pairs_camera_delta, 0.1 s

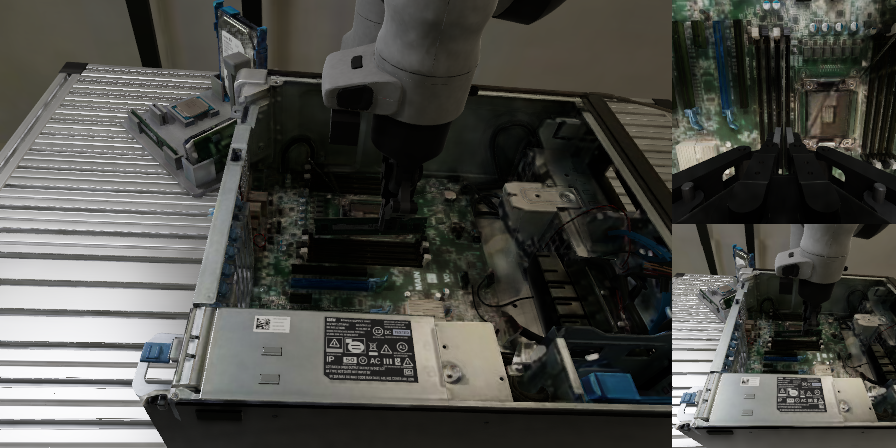R 63 -9 543, -7 68 73, 2 -73 69, 3. Camera 465, 8 -68 -72

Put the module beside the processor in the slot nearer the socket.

position x=-2 y=+11 z=+5 rotation rx=-0.2 ry=-1.0 rz=-0.6 grip=-2
